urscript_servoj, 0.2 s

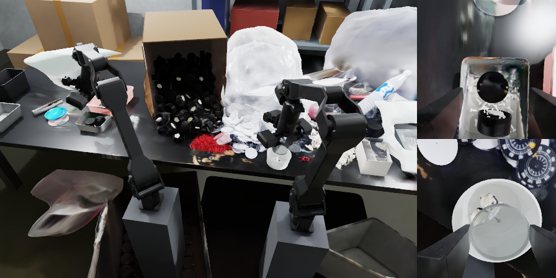R joints 14 82 56 -60 -1 -21, 239 -168 75, 6 4 -100, 57 -82 0, 44. L joints 42 126 114 -61 -18 -44, 337 599 114, 2 43 -90, 100 -3 1, 53. Camera -485 -30 714, 75 12 -65, 16 -99 0
servoj([0.2418, 1.4383, 0.9834, -1.0485, -0.0218, -0.3658]) # right
rq_move(123) # right
servoj([0.7303, 2.1914, 1.9973, -1.0591, -0.3064, -0.7659]) # left
rq_move(96) # left

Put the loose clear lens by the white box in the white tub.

servoj([0.2419, 1.4677, 0.8940, -0.9329, -0.0211, -0.3660]) # right
rq_move(140) # right
rq_move(92) # left
